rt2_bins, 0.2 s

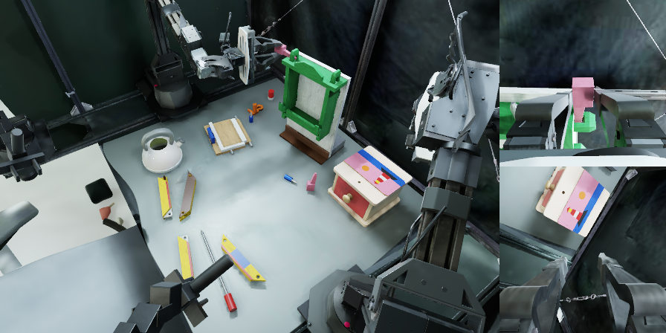R 188 -325 359, 37 26 -89, 72 52 46, 30. L 214 132 312, 100 -9 -1, 1 2 100, 21. Camera -311 -529 794, 35 55 -76, 84 -55 -1

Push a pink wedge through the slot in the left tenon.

0 128 128 128 128 128 128 130 128 128 128 128 128 128 255
